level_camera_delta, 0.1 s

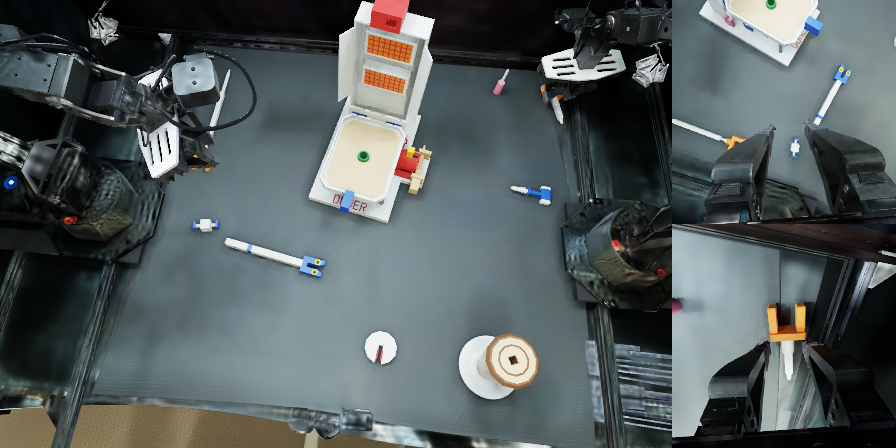R 462 778 599, -1 99 13, 99 0 12, 32. L -177 591 354, 51 85 14, 26 0 -97, 27. Camera 802, 1 93 38, 100 -1 0

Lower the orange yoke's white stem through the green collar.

R501506497498500499501 L500500500500500500501
